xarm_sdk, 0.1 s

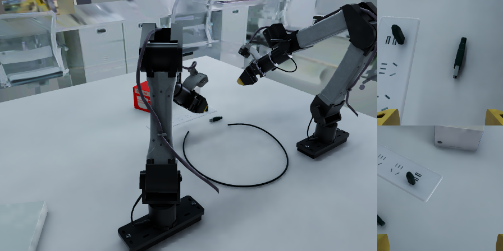R 338 -260 147, 68 38 -63, 51 -86 4, 68. L 349 -55 84, 9 -75 -66, -99 -11 -2, 54. Camera -492 598 589, 71 -52 -48, -59 -81 0
right.set_servo_cartesian([337.9, -260.4, 146.5, 176.8, -51.0, 33.4])
right.set_gripper_position(613)
left.set_servo_cartesian([348.9, -54.6, 84.1, -178.4, -48.7, -84.9])
left.set_gripper_position(489)

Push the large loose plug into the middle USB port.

right.set_servo_cartesian([336.3, -244.6, 130.3, 175.6, -52.3, 44.2])
right.set_gripper_position(562)
left.set_servo_cartesian([349.7, -12.4, 107.4, -179.2, -47.0, -74.3])
left.set_gripper_position(539)
